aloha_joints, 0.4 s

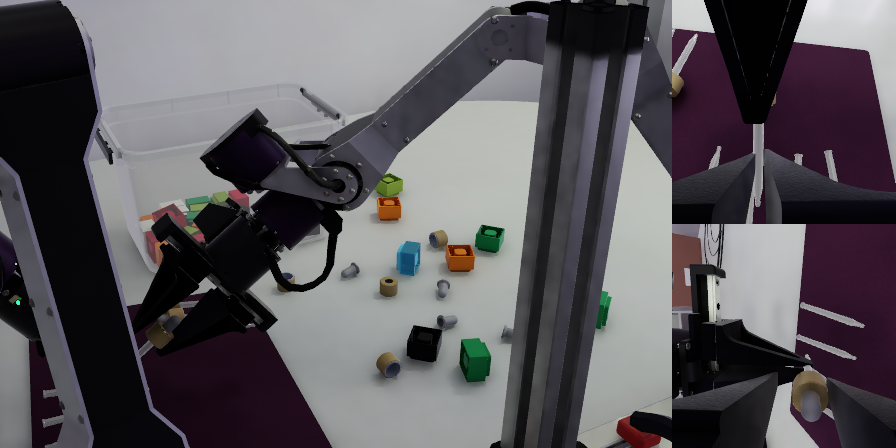R joints 53 129 84 5 -26 66, 278 211 80, 6 81 -59, 0 -59 -81, 33. L joints 13 106 59 -54 34 108, 279 250 57, -4 -58 -81, -100 6 1, 5. Camera -355 355 518, 79 -42 -46, -47 -88 0
[0.220, 1.855, 1.038, -0.945, 0.595, 1.886, 0.06, 0.930, 2.254, 1.465, 0.084, -0.450, 1.156, 0.38]

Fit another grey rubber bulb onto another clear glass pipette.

[0.226, 1.847, 1.030, -0.932, 0.589, 1.878, 0.00, 0.900, 2.151, 1.384, 0.029, -0.468, 1.090, 0.39]
